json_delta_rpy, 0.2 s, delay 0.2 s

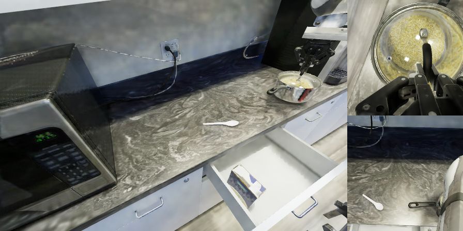R 614 -333 148, 0 -1 -100, 92 39 0, 13. Camera 327 460 464, 69 -29 -66, -46 -88 -9

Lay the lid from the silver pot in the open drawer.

{"arm": {"position": {"x": -0.1, "y": 0.4, "z": 10.2}, "grip": 0.00}}
